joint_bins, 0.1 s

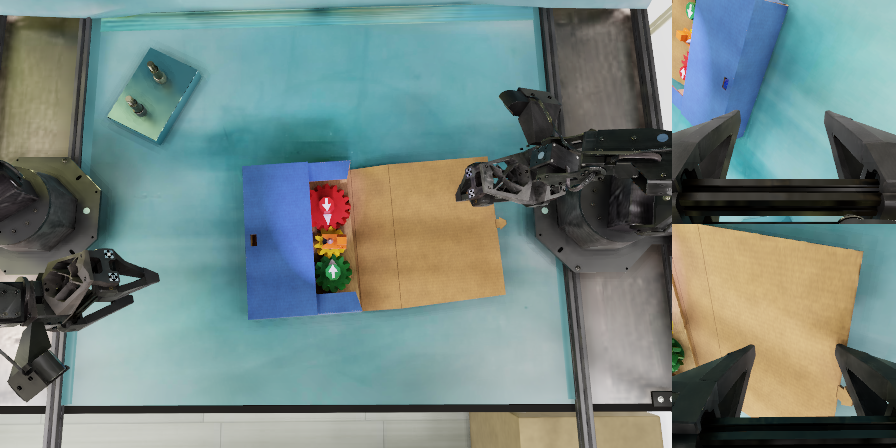R joints -10 -37 67 10 37 68, 16 -260 88, -2 39 -92, 7 -92 -40, 61. L joints -57 -32 54 42 55 -12, -132 246 159, 5 -61 -79, -40 71 -58, 64. Camera -160 -29 823, 18 0 -98, 0 -100 0

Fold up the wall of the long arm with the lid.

127 129 129 130 125 125 242 128 128 128 128 128 128 255
